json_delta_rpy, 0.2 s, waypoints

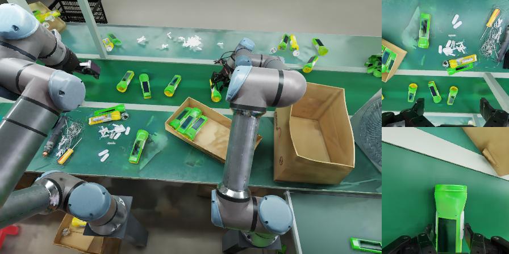R 741 -137 34, -9 40 -91, -12 90 41, 54. L 372 370 420, 46 1 -89, -3 100 0, 88. Camera -176 -35 936, 57 3 -82, 7 -100 1

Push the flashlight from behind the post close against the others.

{"right": {"position": {"x": -1.5, "y": 3.2, "z": -7.2}, "rotation": {"roll": 0.0, "pitch": 0.4, "yaw": 0.0}}}
